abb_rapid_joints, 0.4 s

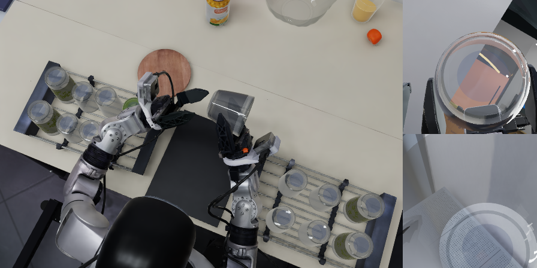R joints -21 -1 10 -13 73 12 25, 320 -8 267, 56 49 67, 77 -2 -64, 70. L joints -28 31 -2 -2 -86 29 -45, 315 53 258, 33 -76 56, -85 3 53, 78. Camera 41 -69 1020, 27 11 -95, 38 -93 0
T_ROB_R: MoveAbsJ [-21.0,-1.1,9.7,-13.5,72.8,11.6,25.0], vmax, fine, tool0;
T_ROB_R: g_MoveTo 70.1;
T_ROB_L: MoveAbsJ [-28.5,30.5,-2.3,-2.0,-85.9,28.7,-44.5], vmax, fine, tool0;
T_ROB_L: g_MoveTo 78.3;

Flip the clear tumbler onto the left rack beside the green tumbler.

T_ROB_R: MoveAbsJ [-20.9,-1.1,9.7,-13.5,72.8,11.6,25.0], vmax, fine, tool0;
T_ROB_R: g_MoveTo 29.6;
T_ROB_L: MoveAbsJ [-34.4,24.1,-6.6,-2.4,-83.2,26.4,-36.7], vmax, fine, tool0;
T_ROB_L: g_MoveTo 78.1;
